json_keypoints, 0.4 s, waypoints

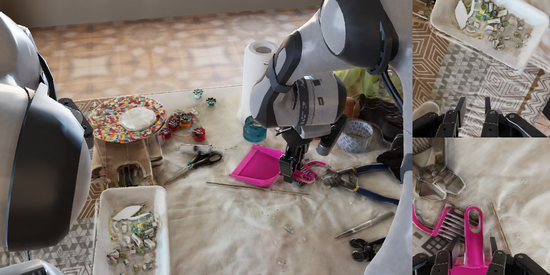R 519 -281 28, 0 0 -100, -76 65 0, 44. L 368 257 183, 0 0 -100, -93 -37 0, 30. Camera -349 82 887, 76 -13 -63, -17 -99 0
{"right": {"points": [519.8, -280.3, 147.9, 543.8, -301.4, 27.8, 494.9, -259.7, 27.9]}, "left": {"points": [368.1, 257.2, 302.6, 345.0, 247.5, 182.7, 391.1, 266.1, 182.6]}}

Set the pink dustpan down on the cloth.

{"right": {"points": [519.7, -280.3, 147.9, 527.7, -287.6, 27.9, 511.0, -273.5, 27.9]}, "left": {"points": [368.1, 256.4, 303.1, 345.0, 246.7, 183.1, 391.6, 265.4, 183.1]}}
